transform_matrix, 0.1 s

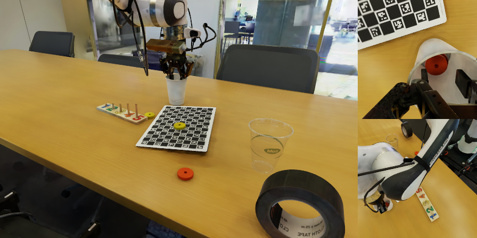R 805 -22 85, 9 0 -100, 13 99 1, 44. Camera -9 -370 352, 83 35 -43, 39 -92 1
matrix: -0.987 0.132 0.093 0.805 0.132 0.991 -0.005 -0.022 -0.093 0.007 -0.996 0.085; gripper: 0.044

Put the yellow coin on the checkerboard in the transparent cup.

matrix: -0.987 0.131 0.093 0.804 0.131 0.991 -0.006 -0.022 -0.093 0.006 -0.996 0.130; gripper: 0.052
